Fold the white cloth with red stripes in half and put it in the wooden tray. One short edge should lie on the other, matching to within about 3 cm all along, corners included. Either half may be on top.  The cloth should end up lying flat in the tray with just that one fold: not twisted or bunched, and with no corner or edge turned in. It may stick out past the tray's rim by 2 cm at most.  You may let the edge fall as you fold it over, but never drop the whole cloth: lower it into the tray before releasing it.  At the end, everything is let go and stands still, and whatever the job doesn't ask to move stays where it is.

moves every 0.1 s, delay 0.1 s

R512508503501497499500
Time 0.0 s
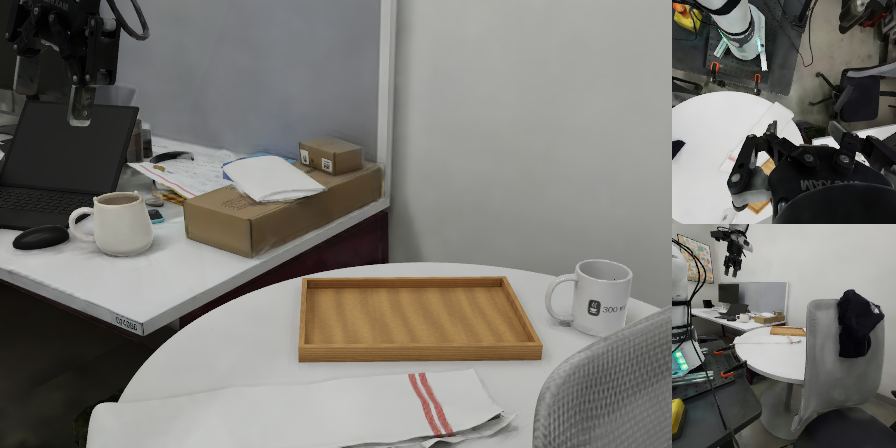C522 R433544420473596495425482564084e397472318

R524517507501494499500
R536525510502492498500
R533523509501493499500
R536524509501492499495
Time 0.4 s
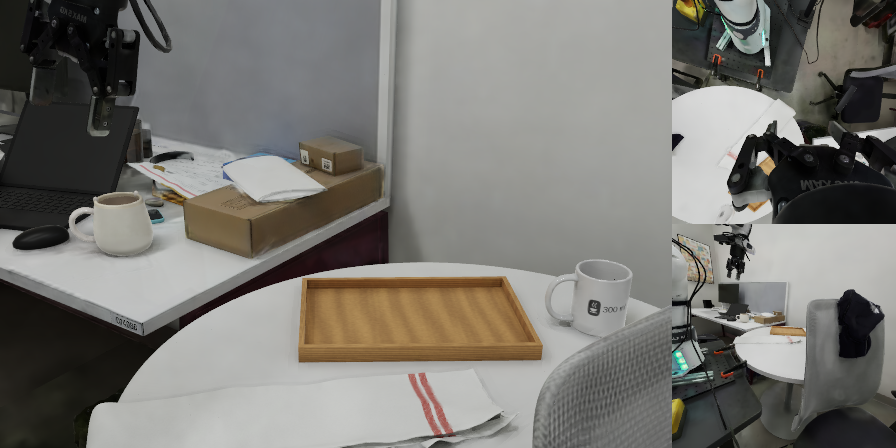C522 R439549422474596494422483560084e400471321

R538524511502491498495
R542525512503490497495
R534520510502492498500
R535520510502492498500
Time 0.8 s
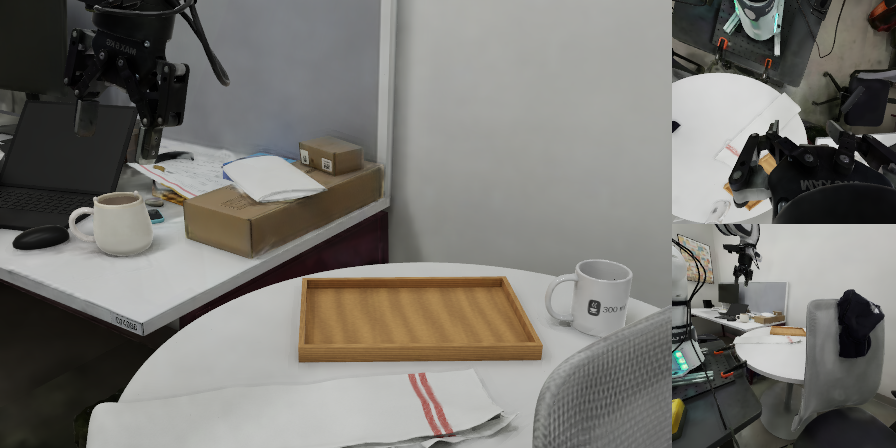C522 R448556424476597494417483554079e404469326

R537521511502491498500
R542523513503490497500
R536518511502492498500
R537519512502492498495
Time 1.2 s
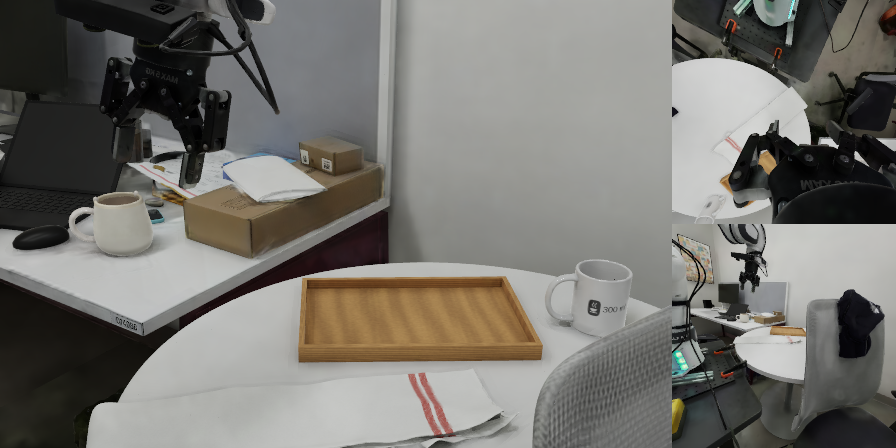C522 R458564426478597494413483546079e410468332

R539520513502491498495
R544522514502490498500
R536518512502491498500
R538520513502491498500
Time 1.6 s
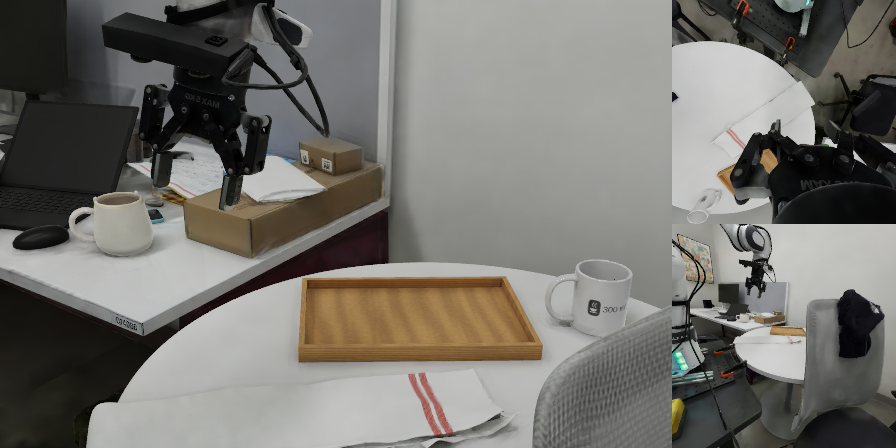C522 R468570429480598494409484539074e415467338

R540521514502491498500
R544523514502490497500
R537518512502492498500
R538520512502491498495
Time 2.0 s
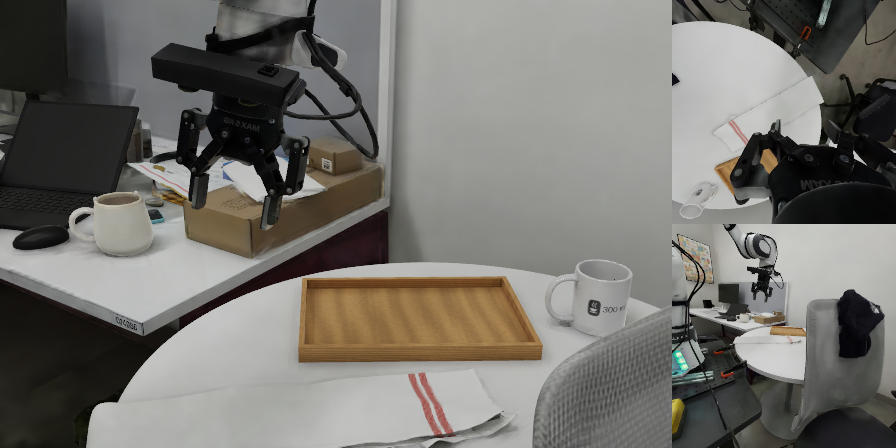C522 R476576431482598494407485532074e421467344

R540521513502490498495
R545524514502489497500
R537519512502492497500
R539521512502492498500
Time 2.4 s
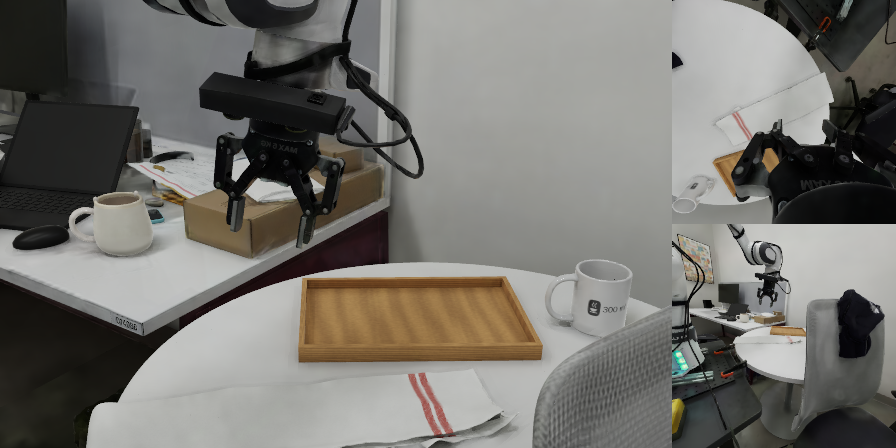C522 R487584434484599494404486523069e428469351

R540522513502491497500
R545524514502490497500
R538519512501491497500
R539521512501491498495
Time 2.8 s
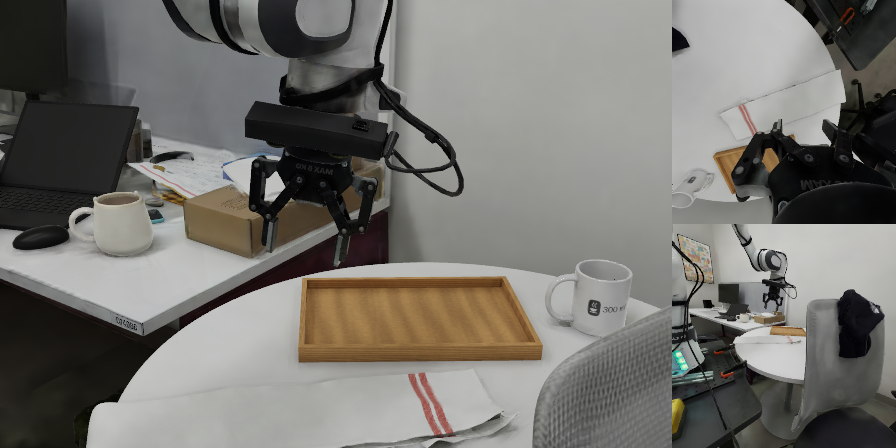C522 R496590436486599495402487516069e435472357

R541522513502490497495
R546525514503490497500
R538520512502492497500
R540522512502491498500
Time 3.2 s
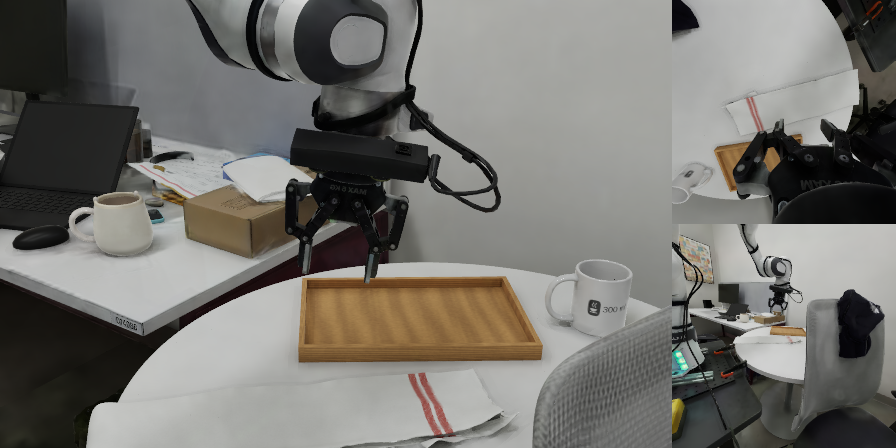C522 R505597438488599496401488508063e442475363

R541523513502490497500
R546525514502489497500
R539520512501492497500
R540522512502492497494
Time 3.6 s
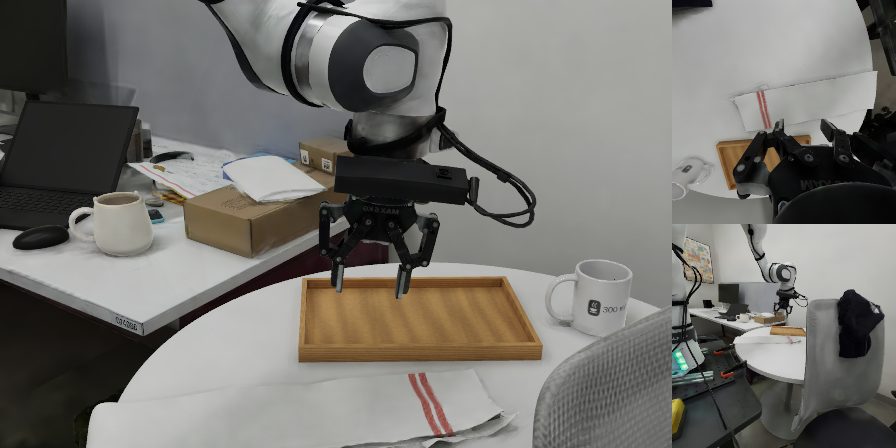C522 R515604441489599496401489499063e448480368

R542523513502491497494
R546525514502489497500
R539520512502491497500
R540523512502491497500
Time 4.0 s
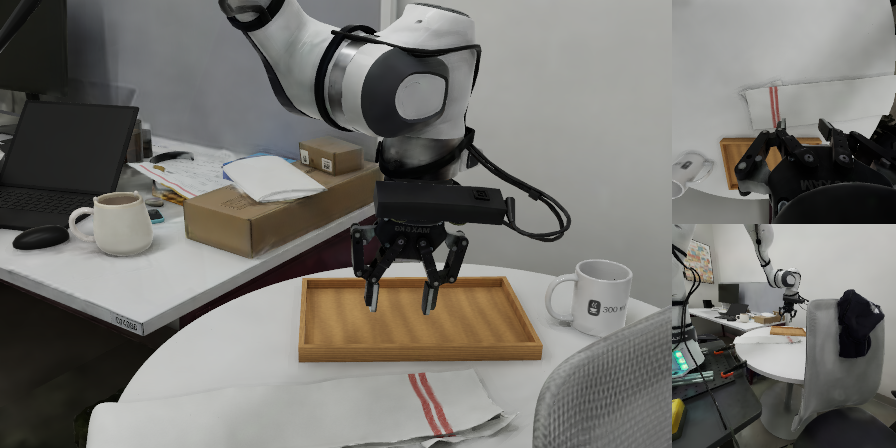C522 R524610443491600497401491491057e455486373

R541525513502490497500
R545528514502489496500
R538523512502492497500
R537526512501494498500
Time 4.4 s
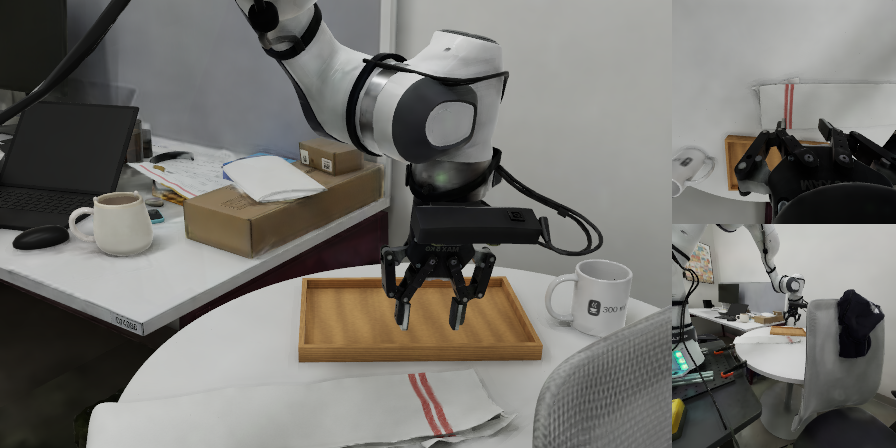C522 R534617445493600498402493483057e462493376

R538528513501496498500
R540530514501497498500
R535526512501497498500
R532525510
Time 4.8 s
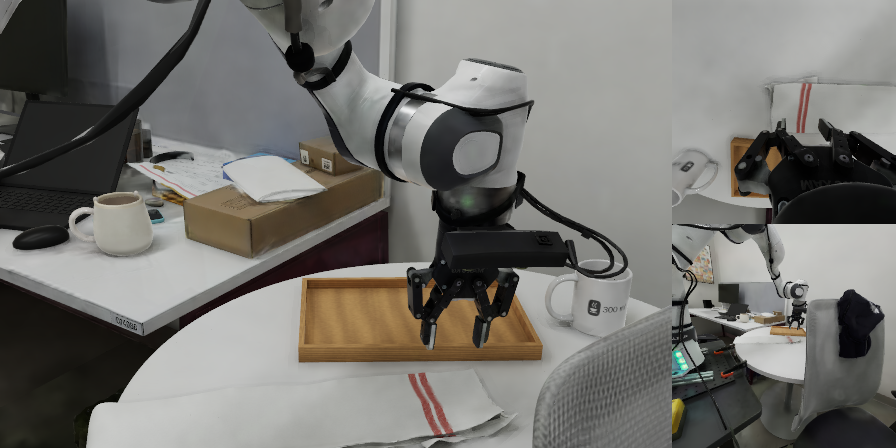C522 R541625448493600498402493481057e467501380

R528522509
R526519509
R523516508
R521513506
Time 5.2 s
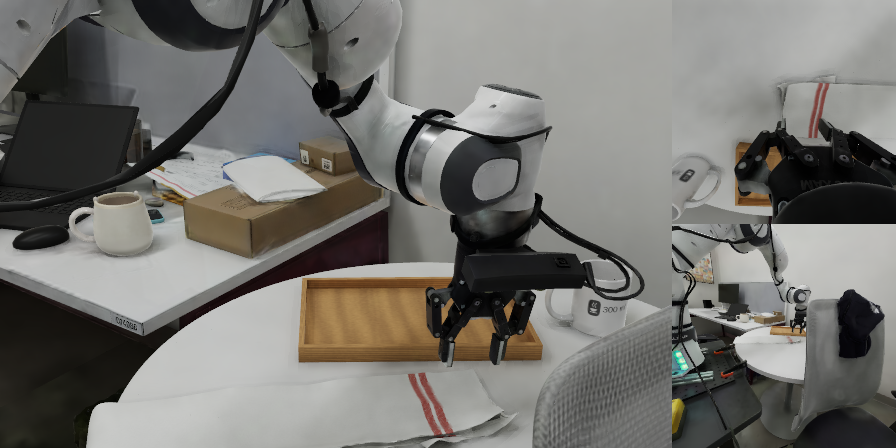C522 R547632450494600499402494481057e472508382

R518510505
R516508503
R515507502
R514507502
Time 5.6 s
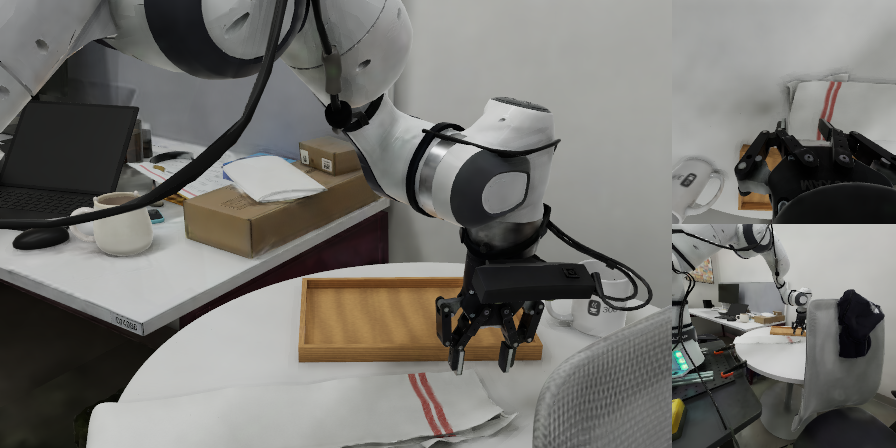C522 R550635451494600499402494481057e474512383

R514507501
R512505500
R510503500
R508501499
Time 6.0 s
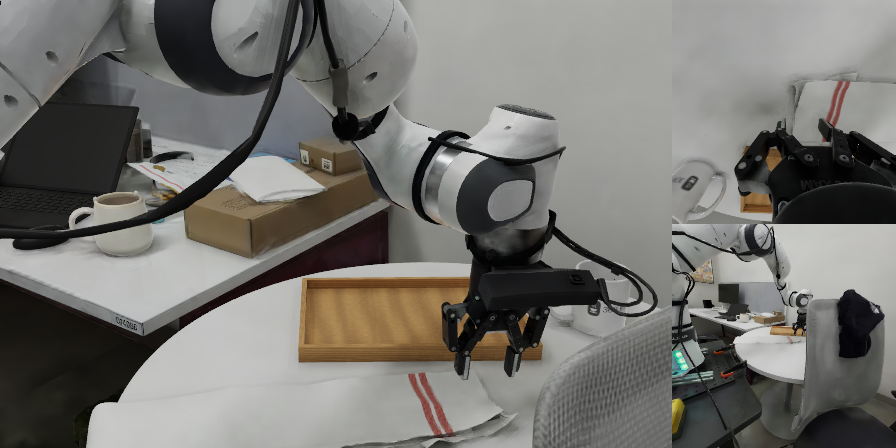C522 R552637451495600500402495481057e475514384

R506499498
R505498498
R505498498
R505499498
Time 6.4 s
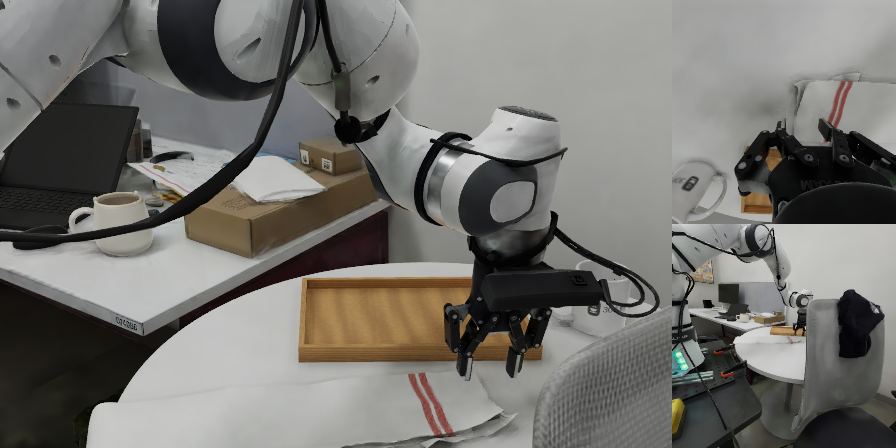C522 R553637451495600499402495480057e475515384

R503500498
R502501499
hold
hold
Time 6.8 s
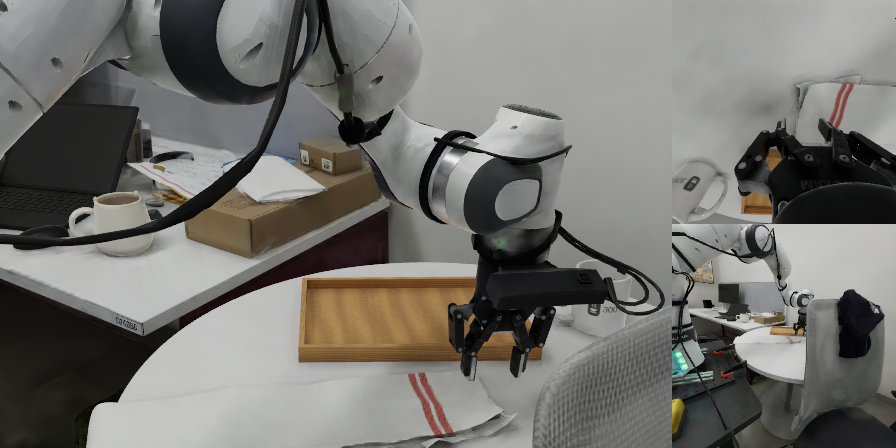C522 R554637451495600499402495479057e475516384

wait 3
R499502498500501500500
R498504497
R498506496
R497507495500502500500
R497508494
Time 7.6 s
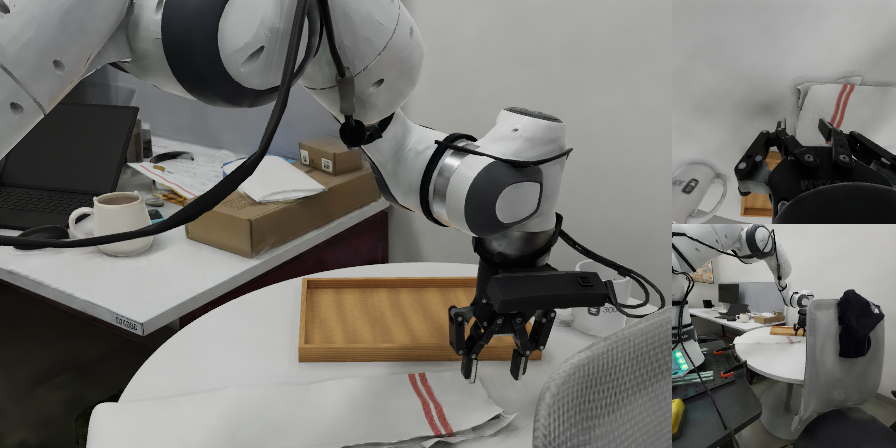C522 R553638450494600498402494479057e476517384

R497508494500503500500
R496508495501504499500
R496509495501504499500
R496508497501504499500
